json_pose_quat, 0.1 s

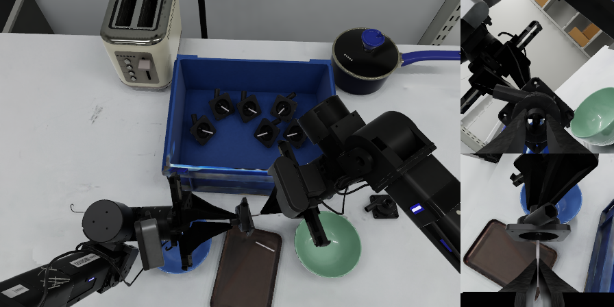R 226 -25 196, -19 61 -77, 96 29 0, 1. L 208 43 191, 2 -99 12, -68 -10 -72, 17. Camera 41 32 776, 44 1 -90, 3 -100 0
{"right": {"position": [0.226, -0.025, 0.196], "rotation": [0.273, -0.562, -0.755, -0.200], "gripper": 0.001}, "left": {"position": [0.208, 0.043, 0.191], "rotation": [0.269, 0.250, -0.614, 0.698], "gripper": 0.017}}

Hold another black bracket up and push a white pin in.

{"right": {"position": [0.225, -0.023, 0.196], "rotation": [0.273, -0.562, -0.755, -0.201], "gripper": 0.000}, "left": {"rotation": [0.269, 0.250, -0.615, 0.698], "gripper": 0.000}}
